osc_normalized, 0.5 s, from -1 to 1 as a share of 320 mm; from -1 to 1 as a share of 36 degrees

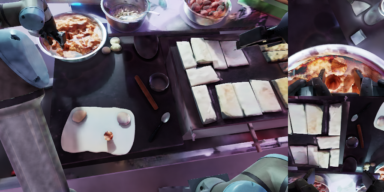R 376 -362 713, 45 1 -89, -2 100 0, 88. L 783 281 321, 0 0 -100, 44 90 0, 58. Camera 89 2 1056, 43 -14 -89, -15 -99 8

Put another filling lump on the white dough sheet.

[0.000, 0.000, 0.000, 0.000, 0.000, 0.000, -1.00, -0.007, 0.004, -0.057, 0.000, 0.000, 0.000, -0.27]
